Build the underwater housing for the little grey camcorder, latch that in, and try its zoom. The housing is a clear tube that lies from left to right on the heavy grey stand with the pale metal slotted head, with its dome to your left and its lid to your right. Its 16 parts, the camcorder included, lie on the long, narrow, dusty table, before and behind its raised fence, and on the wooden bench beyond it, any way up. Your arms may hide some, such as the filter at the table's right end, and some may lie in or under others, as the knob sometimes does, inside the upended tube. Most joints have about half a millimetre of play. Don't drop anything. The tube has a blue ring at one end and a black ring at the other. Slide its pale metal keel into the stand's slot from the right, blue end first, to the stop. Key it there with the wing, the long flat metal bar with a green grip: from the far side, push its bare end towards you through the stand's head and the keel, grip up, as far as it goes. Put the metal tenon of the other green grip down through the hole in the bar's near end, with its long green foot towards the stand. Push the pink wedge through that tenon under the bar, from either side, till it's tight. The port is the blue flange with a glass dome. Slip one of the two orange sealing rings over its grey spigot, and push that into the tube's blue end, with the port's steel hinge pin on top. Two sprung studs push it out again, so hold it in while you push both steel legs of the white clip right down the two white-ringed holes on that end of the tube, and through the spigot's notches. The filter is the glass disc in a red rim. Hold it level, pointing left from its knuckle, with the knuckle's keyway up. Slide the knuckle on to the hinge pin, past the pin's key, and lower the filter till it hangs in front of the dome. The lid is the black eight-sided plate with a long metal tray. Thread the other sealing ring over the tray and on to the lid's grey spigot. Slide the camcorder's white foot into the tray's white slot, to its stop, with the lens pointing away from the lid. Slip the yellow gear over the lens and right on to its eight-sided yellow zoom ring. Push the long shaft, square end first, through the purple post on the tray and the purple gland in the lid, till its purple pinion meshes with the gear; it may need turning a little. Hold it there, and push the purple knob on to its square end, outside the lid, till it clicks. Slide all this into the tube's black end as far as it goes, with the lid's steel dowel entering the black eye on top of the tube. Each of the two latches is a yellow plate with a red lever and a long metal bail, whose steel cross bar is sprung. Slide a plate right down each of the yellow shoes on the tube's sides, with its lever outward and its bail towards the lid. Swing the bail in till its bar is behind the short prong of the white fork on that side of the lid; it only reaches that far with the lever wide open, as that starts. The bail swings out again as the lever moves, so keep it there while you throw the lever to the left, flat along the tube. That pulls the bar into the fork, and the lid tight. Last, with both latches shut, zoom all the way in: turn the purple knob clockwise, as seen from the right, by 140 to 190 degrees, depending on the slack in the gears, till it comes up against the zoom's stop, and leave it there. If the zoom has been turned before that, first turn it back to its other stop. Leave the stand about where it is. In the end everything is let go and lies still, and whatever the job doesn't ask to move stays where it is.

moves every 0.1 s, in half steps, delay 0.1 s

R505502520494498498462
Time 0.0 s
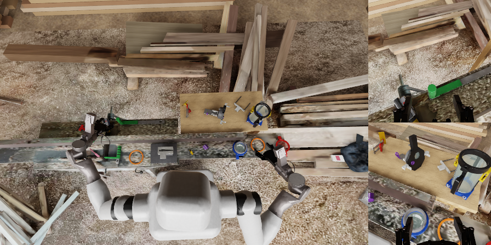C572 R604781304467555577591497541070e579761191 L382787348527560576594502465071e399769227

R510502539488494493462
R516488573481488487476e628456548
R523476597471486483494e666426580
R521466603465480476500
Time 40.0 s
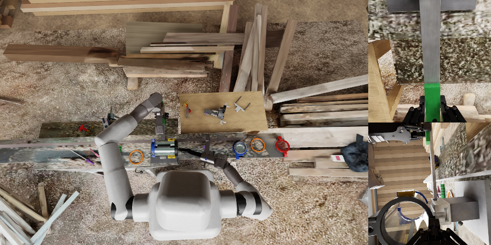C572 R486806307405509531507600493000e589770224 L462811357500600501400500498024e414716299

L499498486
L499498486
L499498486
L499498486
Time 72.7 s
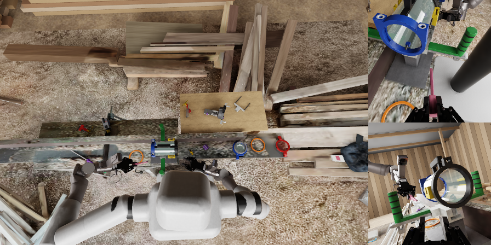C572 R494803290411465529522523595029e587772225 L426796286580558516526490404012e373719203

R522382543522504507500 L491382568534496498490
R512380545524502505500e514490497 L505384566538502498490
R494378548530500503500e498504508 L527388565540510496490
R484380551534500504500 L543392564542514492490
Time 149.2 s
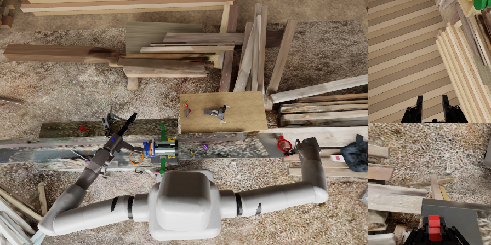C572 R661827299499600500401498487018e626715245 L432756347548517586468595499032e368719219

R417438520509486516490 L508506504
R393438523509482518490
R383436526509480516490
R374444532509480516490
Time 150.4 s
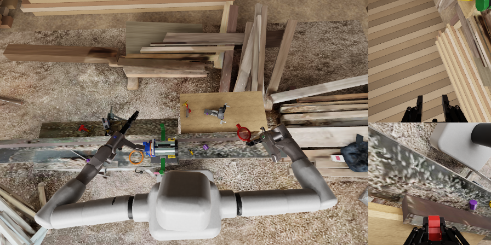C572 R590801315467594505418474448018e626711240 L434757348549518586468595499032e366715225

R366468534506476510490
R364466533506476510490e481548563
R366466532506476510490e475554569
R357470525501476512490
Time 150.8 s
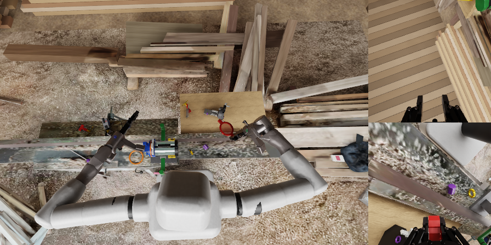C572 R564794322461592503430472435018e623716253 L434757348549518586468595499032e366715225

R359468523502474508490
R364460531506476506490
R368456534508478506490
R374458534508480502490
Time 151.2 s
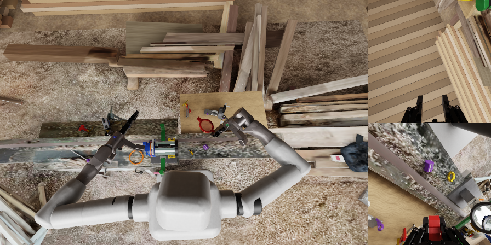C572 R535788327455589496443468424018e615722271 L434757348549518586468595499032e366715225

R374458536508480500490
R372460536510482498490
R372460536512484501490
R370464534512484501490
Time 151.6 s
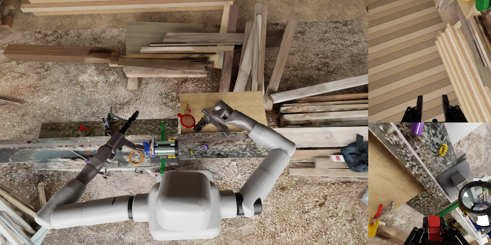C572 R509781333455589495454472416018e600717289 L434757348549518586468595499032e366715225

R370468534512486501490
R368470532514488503490
R366472532514490503490e396464545
R379478526514492503490e402456533
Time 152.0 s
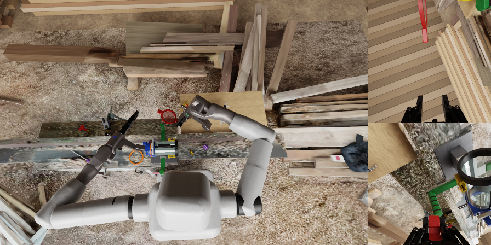C572 R482775340454589498462479410018e580714301 L434757348549518586468595499032e366715225

R397482527516494501490
R425488520510496502490
R445492511506498500490
R476496509e476474503
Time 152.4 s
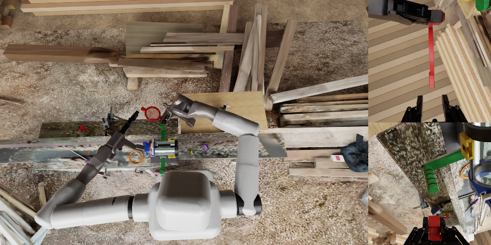C572 R463773344452588504466485407018e564709306 L434757348549518586468595499032e366715225

R492496502e492474502
R506496508
R502496504
R502496504
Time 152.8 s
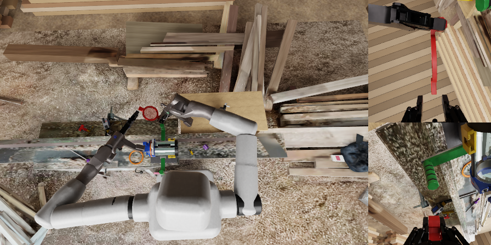C572 R460772344453588504466486407018e561707306 L434757348549518586468595499032e366715225

R502496504
R500496504
R500496502
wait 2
L507506514498502500500
L517512529
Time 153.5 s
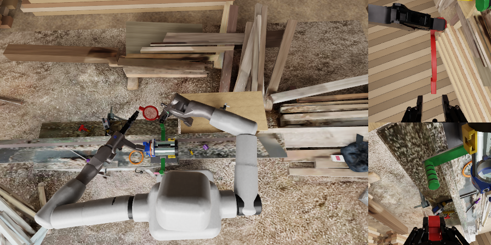C572 R461772345453588504466486407018e561706306 L434757349549518586468595498032e367713228

L522516537498502502500
L526522537
L523520529
L519514523
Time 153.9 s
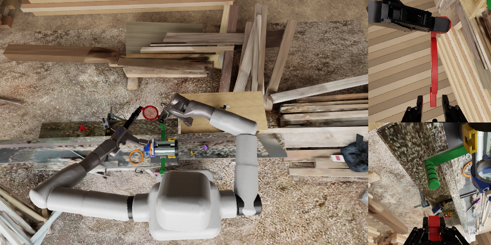C572 R461772345453588505466487407018e561706306 L438759356549518585469595498032e368700246

L507506512500502500468
L502502504500502500468
L498502502500500500481
L500500502500500500491
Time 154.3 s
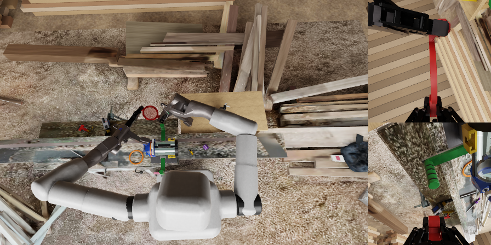C572 R461772345453588505466487407018e561706306 L440760358550518585469595498010e369699251

L500500502500500500491
L498500500500500500491
L498500500
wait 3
R500500500500500500518
R500500500500500500518
R500500500500500500514
hold
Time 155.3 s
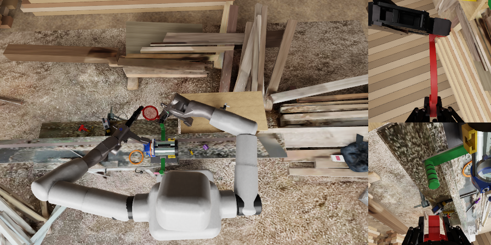C572 R461772345453588505466487407033e561706306 L439760359550519585469595498010e369699251

hold
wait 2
R510482498
R522462499
R524454499
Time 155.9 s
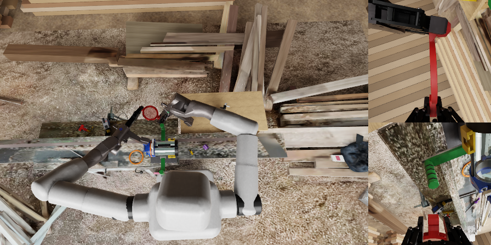C572 R462770345453588504466487407034e562705306 L439760359550519585469595498010e369699251

R522458499e520444493
R512476499e512454495
R512492509
R504502500
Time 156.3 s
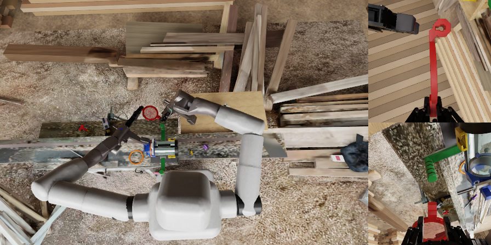C572 R465763344452588505466487407034e566698305 L439760359550519585469595498010e369699250

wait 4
R499502480498500506500 L478496491502500496491
R494502460495502512500 L455494482504500492491
R488504423489504521500 L424500460507498482491
R485504395487506529500e571530483 L407500439507498474491
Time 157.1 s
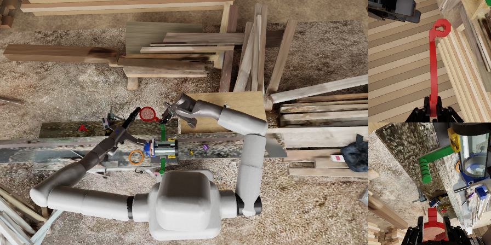C572 R464763339447585504465483408034e571701304 L434759355552514584473596501010e368703243

R486506381484506531500e575532478 L414512414502496462491
R492510379485506529500 L433510399502496452491
R489508391485506527500 L450510383494494458491
R493506404485504523500 L456514376484490467491
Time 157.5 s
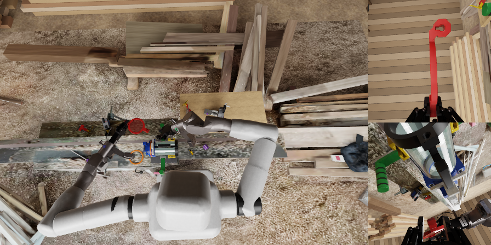C572 R461763317430571500466466412034e584709300 L420760336554497584501600503010e370719214

R493502432489504517500 L468518368477488485491
R496504450493502512500e519540485 L476530369472488501491e598478347
R497502476496500506500e508528492 L478542379482478509491e619490360
R498502490 L469550390493466514491
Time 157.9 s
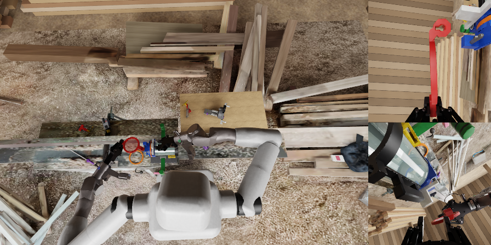C572 R460764304422563497469458415034e590716296 L414766310547507588508599487010e386721184

L486548427509458512491
L500546460523456515491e627570444
L512524501520474505491e589580474
L505506530510486496491
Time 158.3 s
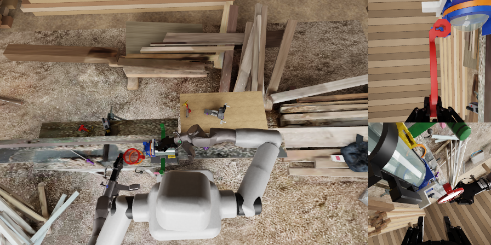C572 R459764303422562497469457415034e590717296 L412775296521504598499600496010e408726168

L505498524
L506500508
hold
hold
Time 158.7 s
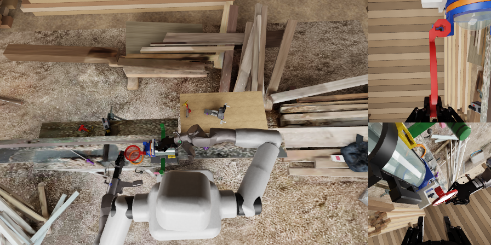C572 R459764303422562497469456416034e590717296 L412775300517500598500600500010e412732169

hold
L504500502
L504500504500498500491
L504498502
L504498500
hold
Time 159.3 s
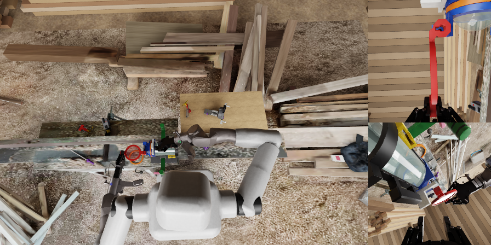C572 R459764303422562497469456416034e590717296 L412776300516500599500600500010e412733169

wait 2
L500498506
L500500510
L499498512
L499500514
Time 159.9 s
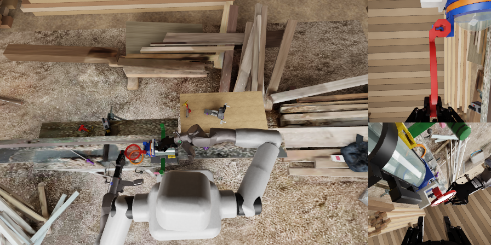C572 R459764303422562497469456416034e590717296 L412775301516500599500600500010e412734169

L499500514
L501500516
L502500510
L502500510e504512504
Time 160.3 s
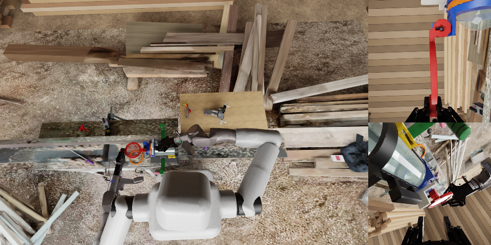C572 R459764303422562497469456416034e590717296 L412775304516500599500600500010e411736170

L499500512e504514504
L500500508
L500500510
L499500514
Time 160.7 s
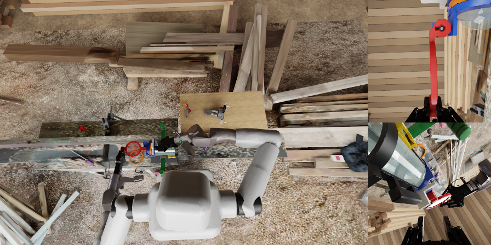C572 R459764303422562497469456416034e590717296 L412775306516500599500600500010e411738171

L501500514
L501500514
L501500512
L502500510
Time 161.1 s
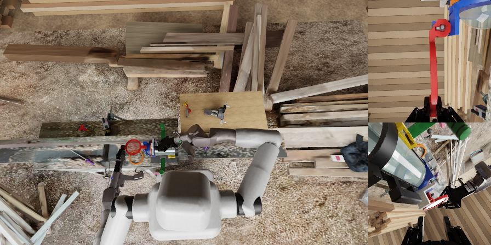C572 R459764303422562497469456416034e590717296 L412775308516500599500600500010e411739172

L500500506
hold
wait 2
L500512500501500486491
L500526500501502474491
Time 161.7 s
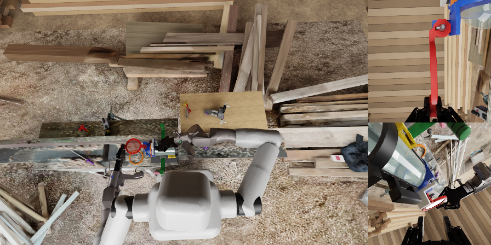C572 R459764303422562497469456416034e590717296 L412776309516500599502600500010e410741173

L500532500502502468491
L502534502500500466491
L504534500500500466491
L506534500502500466491
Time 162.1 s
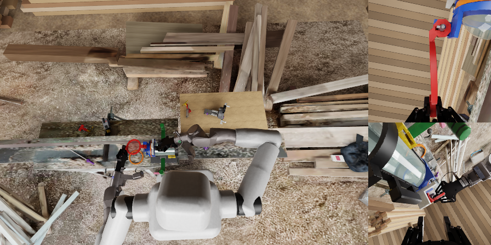C572 R459764303422562497469456416034e590717296 L412783309516496599525597499010e410745176

L510534500502500466491
L512534501500500466491
L514534501500500466491
L516534501502500464491
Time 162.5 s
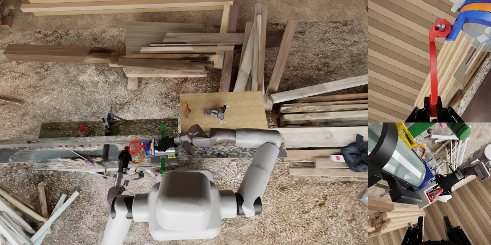C572 R459764303422562497469456416034e590717296 L414790309515492599548588500010e412750179

L518532501502500464491
L520530501500500466491
L522528501500500466491
L524528501502500466491
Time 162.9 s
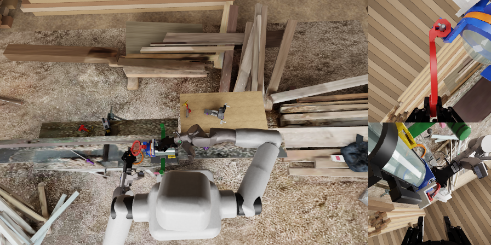C572 R459764303422562497469456416034e590717296 L418796309512488599569572500010e414755182

L526526501502500466491
L528526501500500464491
L530524501500500464491
L532520502500500466491
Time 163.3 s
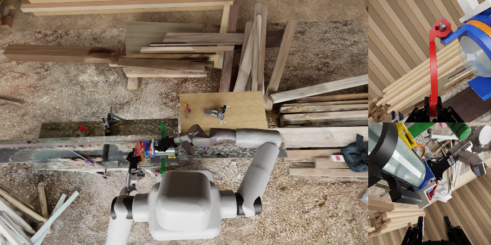C572 R459764303422562497469456416034e590717296 L423801309509485599585552500010e417759185

L532518502502500466491
L534516502502500466491
L536514502500502466491
L536512500500502466491
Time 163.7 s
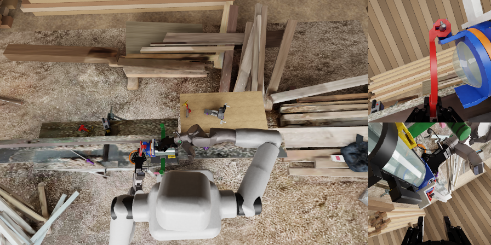C572 R459764303422562497469456416034e590717296 L429805309504484599596529501010e420762187

L534508500502500468491
L534506502501500470491
L520502501501500484491
L508500500
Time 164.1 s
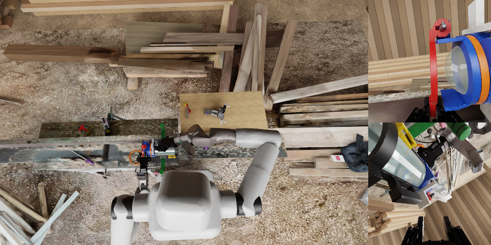C572 R459764303422562497469456416034e590717296 L434807309501483599600508501010e422764189

L504498500
L504498500
L504498500
L504498500
L504498500
L504498500
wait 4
L504502500500502500514
L506504500500502500512
L506504500500502500509
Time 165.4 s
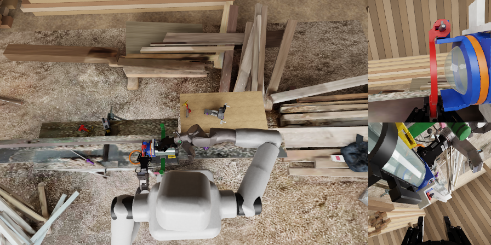C572 R459764303422562497469456416034e590717296 L434807309500483598600507502014e422764189

L510502500
L512502499
L512502499
L512502499
L512502499
L512502499
L512502499
R519496511490510502514 L505506486500502500500
R539492522480520501514 L497510472
